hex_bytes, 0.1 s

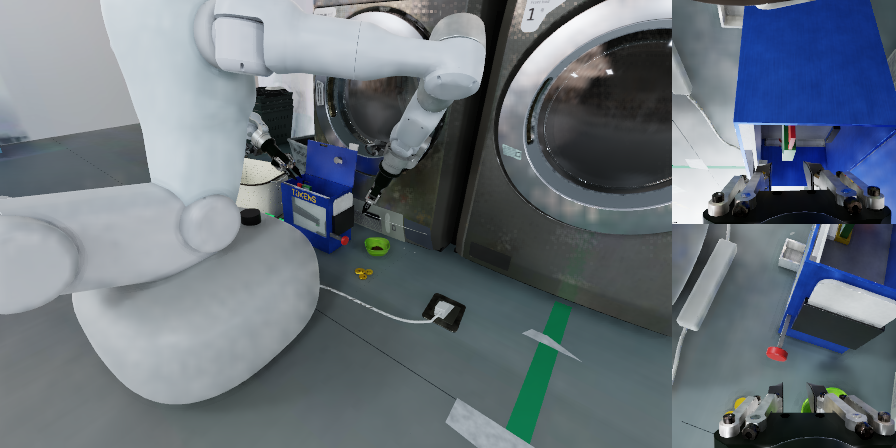R 96 496 989, -35 89 29, 38 -15 91, 22. L -154 470 1221, 67 54 -50, 59 2 81, 29. Camera 728, 0 49 87, 100 0 0

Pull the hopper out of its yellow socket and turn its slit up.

7C27A78458177856CCC458198038138247F482FB12
